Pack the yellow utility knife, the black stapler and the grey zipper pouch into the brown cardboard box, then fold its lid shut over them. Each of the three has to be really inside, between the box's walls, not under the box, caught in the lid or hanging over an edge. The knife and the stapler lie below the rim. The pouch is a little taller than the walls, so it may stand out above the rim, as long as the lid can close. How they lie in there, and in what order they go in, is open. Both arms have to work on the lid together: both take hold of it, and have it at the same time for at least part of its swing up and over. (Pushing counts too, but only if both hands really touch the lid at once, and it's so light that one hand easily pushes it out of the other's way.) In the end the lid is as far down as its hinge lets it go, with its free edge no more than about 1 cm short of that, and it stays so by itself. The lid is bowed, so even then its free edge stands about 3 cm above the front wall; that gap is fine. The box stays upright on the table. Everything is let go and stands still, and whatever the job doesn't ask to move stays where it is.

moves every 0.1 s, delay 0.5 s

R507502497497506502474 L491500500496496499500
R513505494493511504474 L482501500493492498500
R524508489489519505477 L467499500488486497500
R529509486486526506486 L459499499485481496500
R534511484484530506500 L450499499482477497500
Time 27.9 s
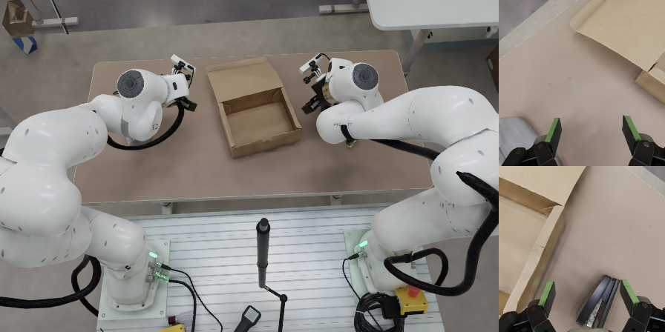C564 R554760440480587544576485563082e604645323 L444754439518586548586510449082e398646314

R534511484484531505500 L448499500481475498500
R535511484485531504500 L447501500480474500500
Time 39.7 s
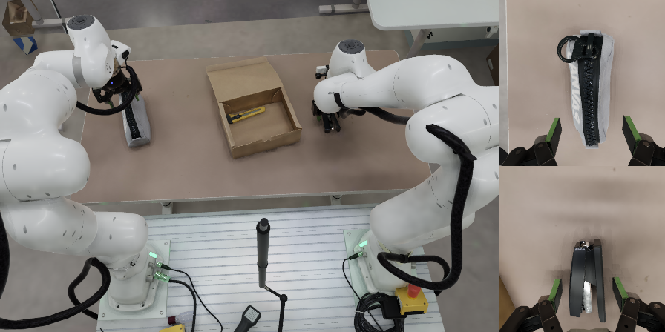C564 R569781435500600500599500517066e599647343 L395755438500600500595499531082e398646326

R500500501500500500460
R500502499500500500463
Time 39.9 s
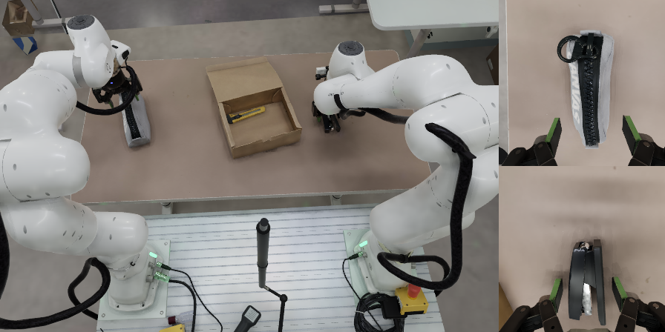C564 R569782435500600500599500517064e599648343 L395755438500600500595499531082e398646326

R499502499500500500464
R499502499500500500464
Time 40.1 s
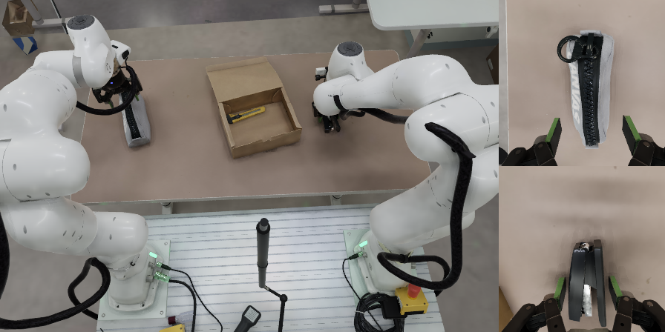C564 R569782435500600500599500517051e599648344 L395755438500600500595499531082e398646326

R499502499500500500464
R499502499
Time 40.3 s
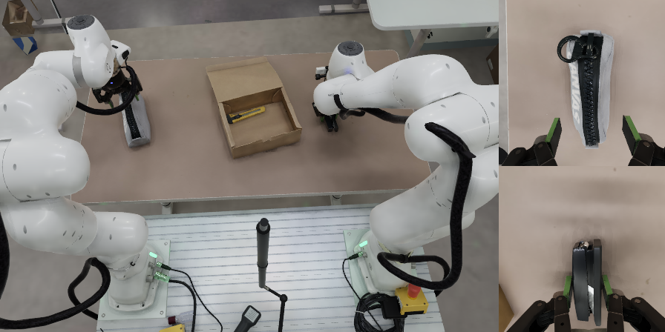C564 R569782435500600500599500517037e599648344 L395755438500600500595499531082e398646326

R499502499
R499502499
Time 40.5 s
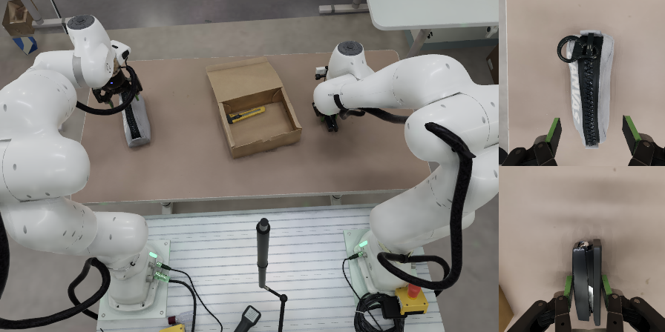C564 R569782435500600500599500517036e599648344 L395755438500600500595499531082e398646326

R499502499
R499502499
R499502499
R499502499
R499492499 L500509499499501500500
R499482499 L501519498
R498468499502488501490 L501528499
R498460501505475501490 L501530499
R493463499506469501490 L500528499
R488468499507467501490 L500527500
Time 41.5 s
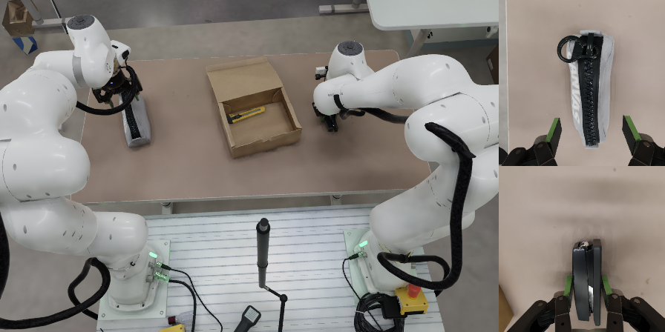C564 R569782435500600500599500517036e599648343 L395756438500600500595500531082e398646326

R479471500507466501490 L500523501
R475473501507466500490 L500520500
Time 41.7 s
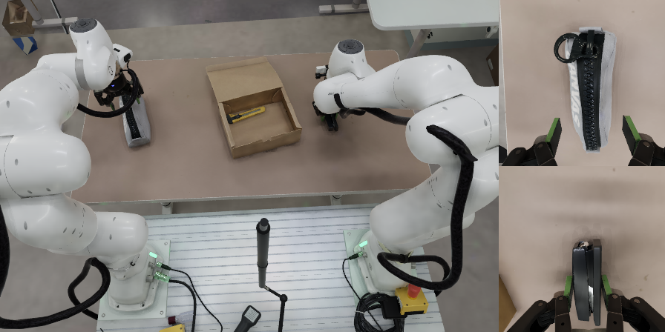C564 R569778435500600500598500520036e599647341 L395760437500600499595500530082e398647328

R467478501508466498490 L500515500
R461480502508467498490 L500512500
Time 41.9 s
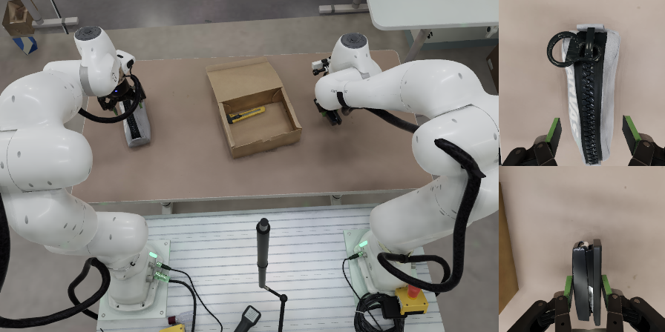C564 R568772435499600503594499535036e600646336 L396765437500600499595500530082e398647330

R453484501509467497490 L500506501
R449486501509467496490 L500502500
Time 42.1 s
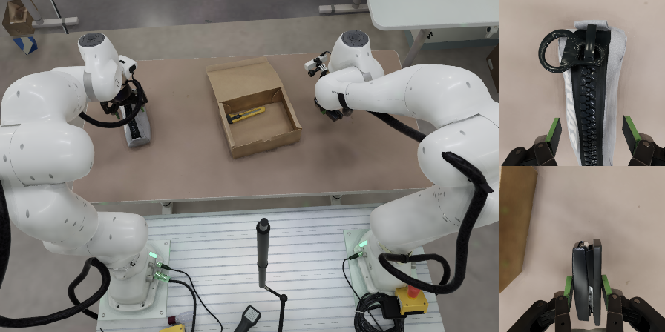C564 R565765435497600509578497562036e601645330 L396772437500600499595500530082e399647334

R445491502509468495490
R444495504509470495490
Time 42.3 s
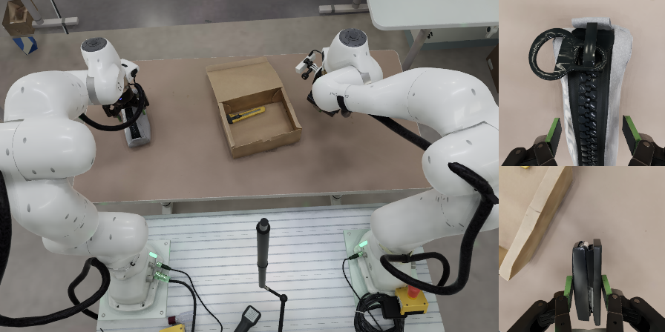C564 R559760435495599513560493580036e602645327 L396776437500600499595500530082e399648336

R450496505508473495490
R456497503508475495490
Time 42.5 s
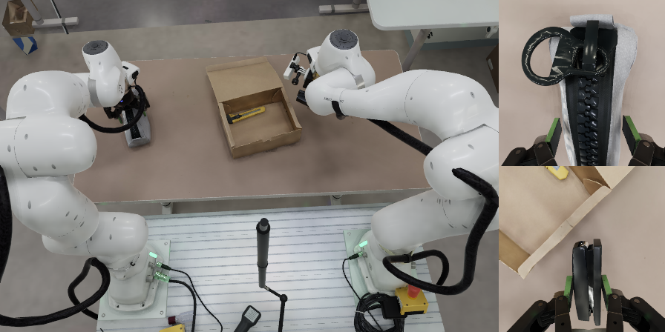C564 R550756435493598517537486592036e602645326 L396778437500600499595500530082e399648337

R471495504506482496490
R481496503505489498490
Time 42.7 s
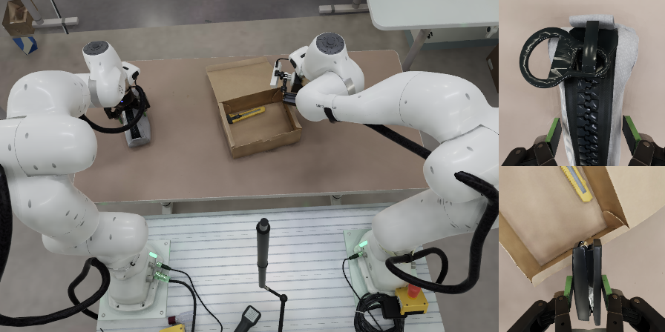C564 R539754434492597522513479597036e600645327 L396778437500600499595500530082e399648338

R493496503502495499490
R497496502
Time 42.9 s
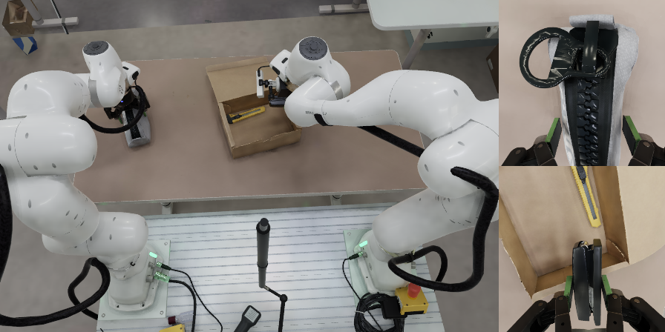C564 R527754435490596526490473596036e598645330 L395778437500600499595500530082e399648338

R500496502
R500496502
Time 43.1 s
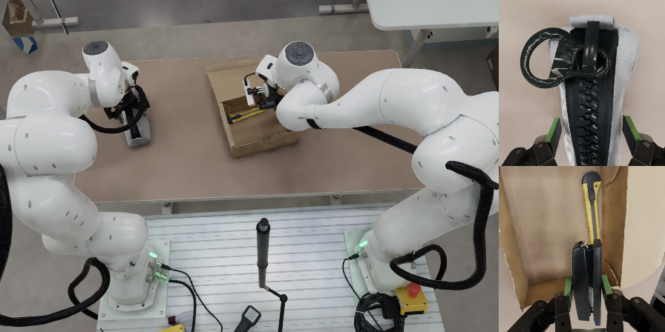C564 R519754435489595528473470592036e596646333 L395778437500600499595500530082e399648338

R500497501
R500497501
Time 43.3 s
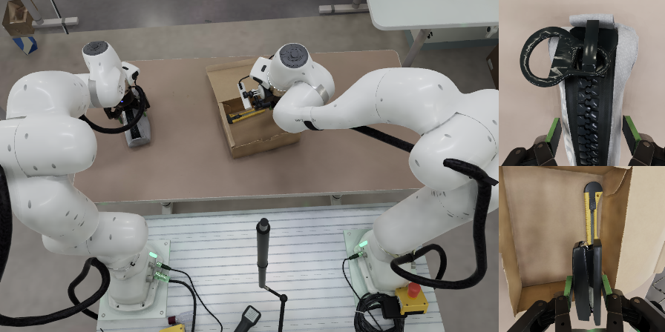C564 R516754435488595530467468589036e595646334 L396778437500600499595500530082e399648338

R501498500
hold
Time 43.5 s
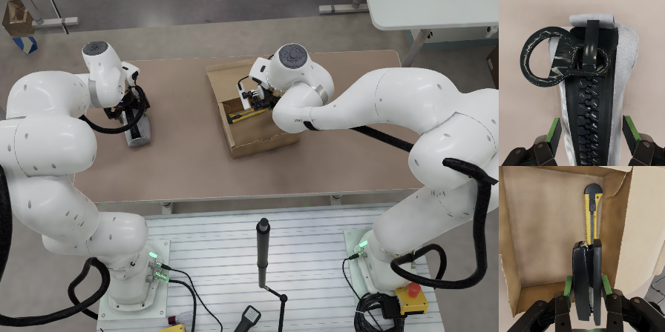C564 R515754435488595530467468589036e595646335 L396778437500600499595500530082e399648338

hold
hold
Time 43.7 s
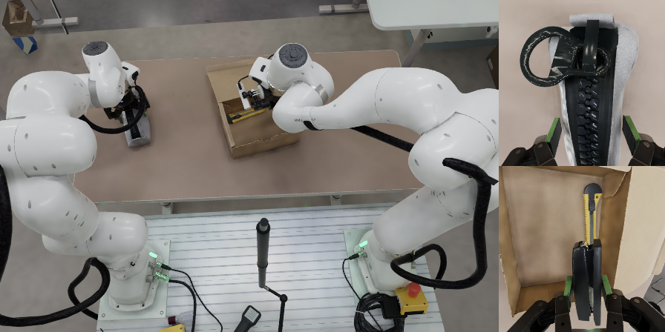C564 R515754435488595530467468589036e595646335 L396778437500600499595500530082e399648338

hold
R499511502 L500500500501501500460
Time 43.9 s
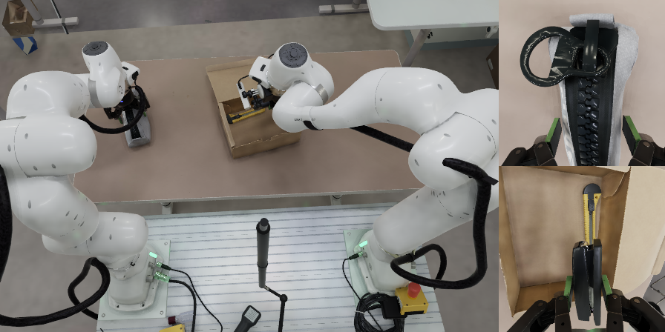C564 R515754435488595530467468589036e595646335 L396778437500600499595500530082e399648338

R498523504 L500500500500501500460
R497537509 L500501500500500500460
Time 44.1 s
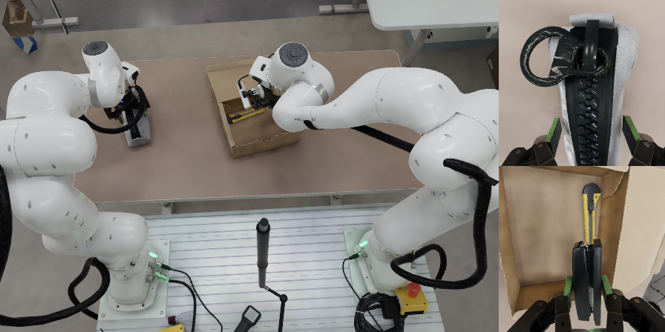C564 R515753435488595530467468589036e595646334 L396778437500600499595500530082e399648338

R497542511 L500500501500500500460
R498537510 L500501500500500500460
R497532508 L500501500500500500460
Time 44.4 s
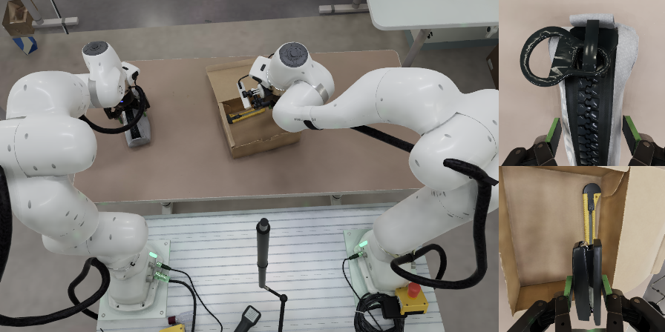C564 R516754435488595530467468589036e595646335 L396778437500600500595500530080e399648337

R497522507 L500501500500500500460
R498518506
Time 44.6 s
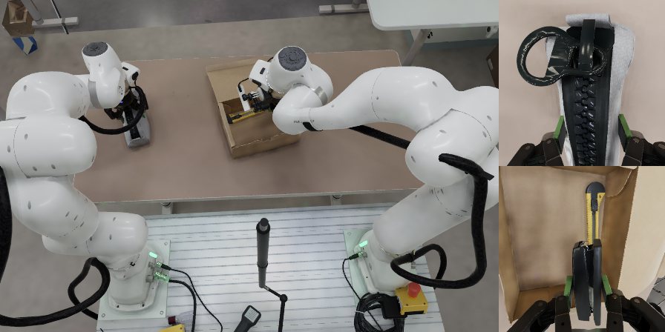C564 R515759436488595529466468589036e593647338 L396778437501600500596499529064e399648337

R498510504
R499505502
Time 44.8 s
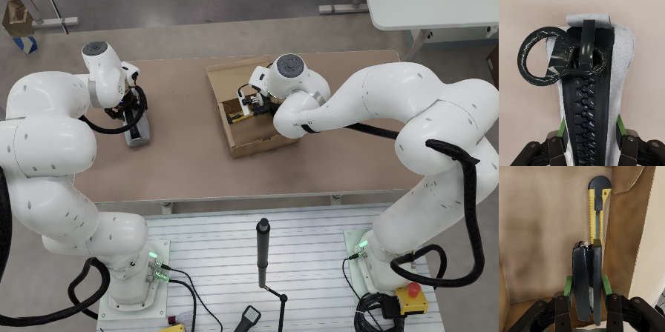C564 R515768438488595529466468589036e590649344 L396778437501600500596499530060e399648337

R498502501501500500517
R499501501501500500517
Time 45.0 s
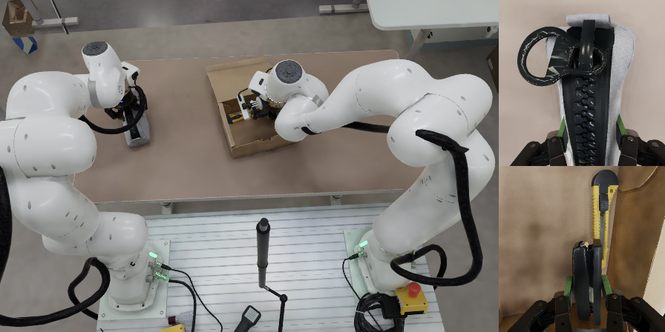C564 R515773439488595530466468589036e589650348 L396778437501600500596499530060e399648337

R499501501500500500517
R499501501500500500510
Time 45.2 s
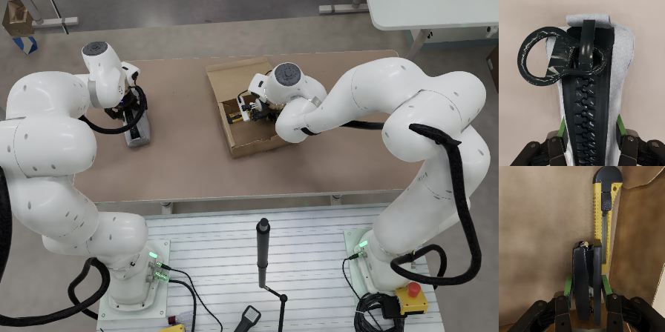C564 R514777440488595530467468589036e587652351 L396778437501600500596499530060e399648337

hold
R500502499
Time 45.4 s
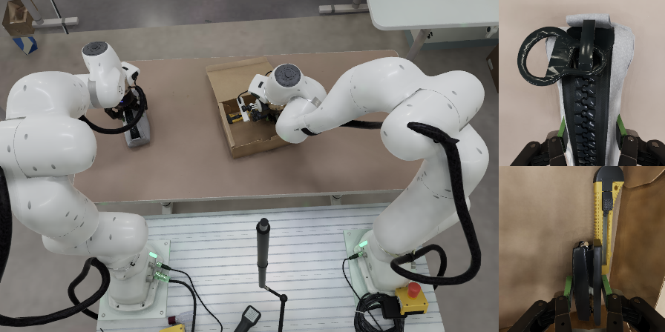C564 R514778440488595530466468589036e587652351 L396778437501600500596499530060e399648337

hold
hold
